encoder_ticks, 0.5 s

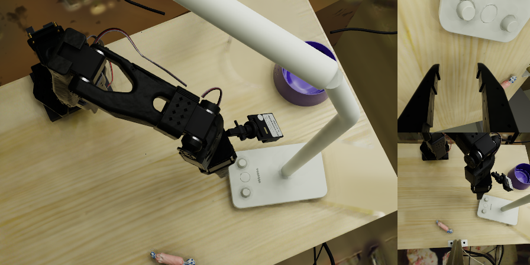R joints -37 6 9 66 -39, 186 137 53, 13 10 -99, 99 -8 12, 26. Camera 279 62 850, -17 8 -98, 44 90 0
1623,2111,2152,2797,1607,26

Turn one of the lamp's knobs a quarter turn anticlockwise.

1598,2218,1998,2873,1677,25
